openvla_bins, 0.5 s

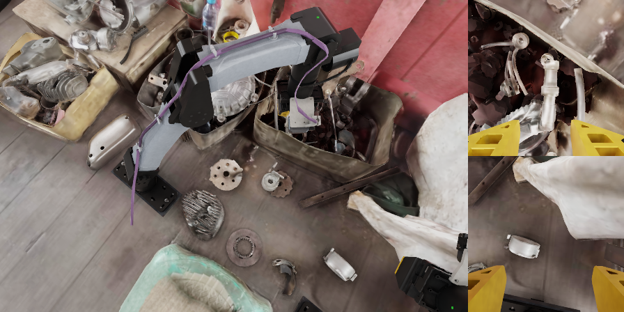R 341 211 457, 20 -2 98, 90 41 -18, 56. L 156 -113 672, 5 44 89, -100 3 4, 33. Camera 772, 0 -39 -92

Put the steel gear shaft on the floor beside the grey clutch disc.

128 128 128 128 128 128 157 126 140 154 124 118 134 89
